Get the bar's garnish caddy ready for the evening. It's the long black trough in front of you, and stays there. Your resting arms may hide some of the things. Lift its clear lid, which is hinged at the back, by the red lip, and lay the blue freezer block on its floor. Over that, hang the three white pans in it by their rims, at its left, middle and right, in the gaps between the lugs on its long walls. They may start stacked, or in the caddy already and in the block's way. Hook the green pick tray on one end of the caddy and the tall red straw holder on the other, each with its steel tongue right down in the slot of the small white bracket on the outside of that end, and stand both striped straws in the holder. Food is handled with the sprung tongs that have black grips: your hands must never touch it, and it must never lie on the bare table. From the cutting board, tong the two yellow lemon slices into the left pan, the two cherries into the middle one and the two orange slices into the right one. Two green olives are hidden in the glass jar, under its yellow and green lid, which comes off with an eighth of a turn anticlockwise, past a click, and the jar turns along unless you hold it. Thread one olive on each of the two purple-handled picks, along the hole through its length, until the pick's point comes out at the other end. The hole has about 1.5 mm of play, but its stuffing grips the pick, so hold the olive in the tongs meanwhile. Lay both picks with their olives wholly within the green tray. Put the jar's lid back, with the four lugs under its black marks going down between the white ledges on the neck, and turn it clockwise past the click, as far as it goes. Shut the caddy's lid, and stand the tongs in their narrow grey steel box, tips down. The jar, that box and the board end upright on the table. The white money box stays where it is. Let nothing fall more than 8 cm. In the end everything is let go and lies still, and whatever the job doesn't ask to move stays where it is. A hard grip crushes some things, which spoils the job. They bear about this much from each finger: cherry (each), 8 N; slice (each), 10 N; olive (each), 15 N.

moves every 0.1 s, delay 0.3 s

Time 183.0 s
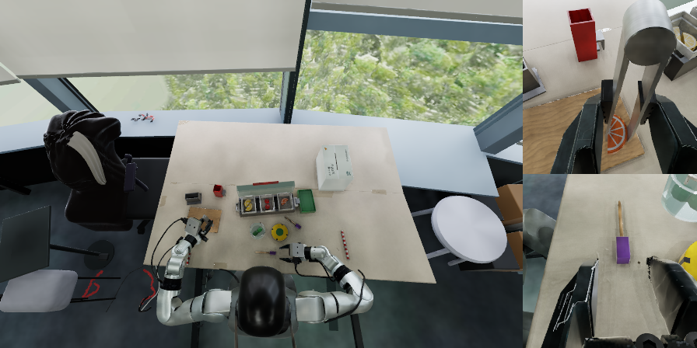C564 R516754278412547503504501600036e577711241 L442737311540545580590494458029e422717231

L540494509498504502500
L528499505498503501500
L527502504497503501500
L531499507498503501500
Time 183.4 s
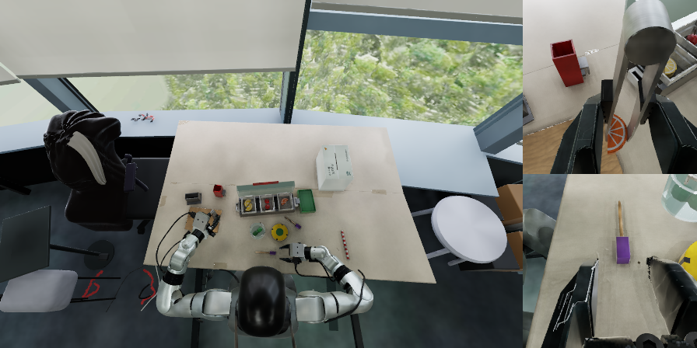C564 R516754278412547503504501600036e577711241 L453729315542545579589497454029e421716238

L540495510498505501500
L528502505497503501500
L527505504496503501500
L530503507496502500500
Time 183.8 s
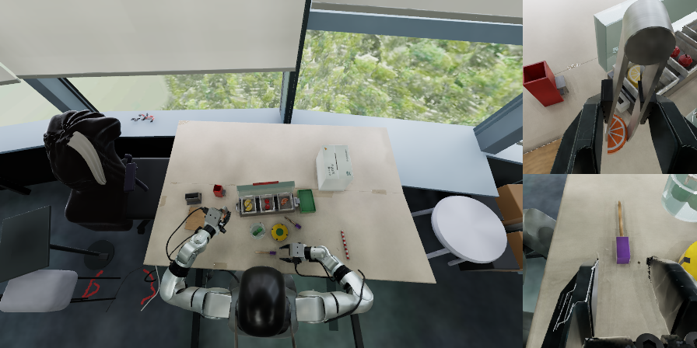C564 R516754278412547503504501600036e577711241 L464727318545545577587499450029e422716247

L539498510497504499500
L525503506496502500500
L525503506496502501500
L530500509497502501500
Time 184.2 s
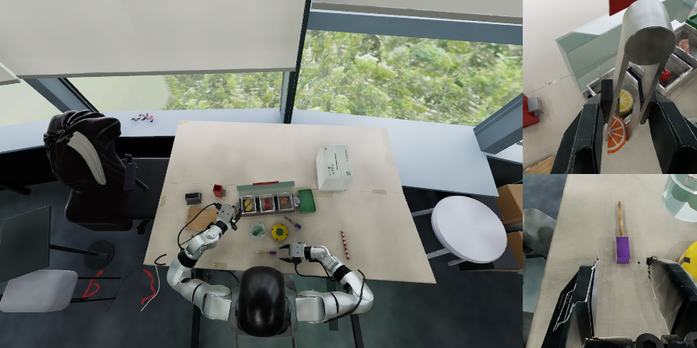C564 R516754278412547503504501600036e577711241 L476726320548547574584498446029e427716257

L539497511498504500500
L524501508498502501500
L525500508498502501500
L531497510498503500500
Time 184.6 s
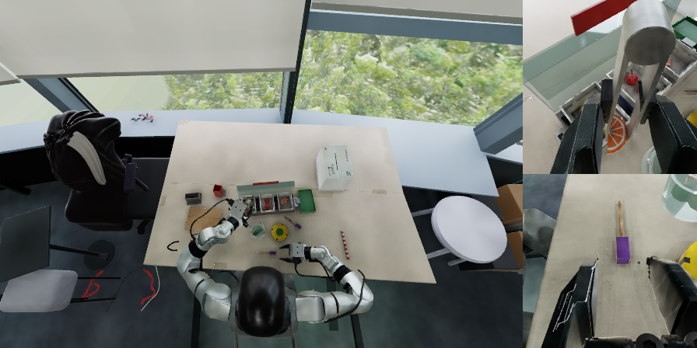C564 R516754278412547503504501600036e577711241 L487725322551549571582497443029e433717267

L540495511498505499500
L524499509e524500515
L524499510500502500500e524501513
L530497512502502499500
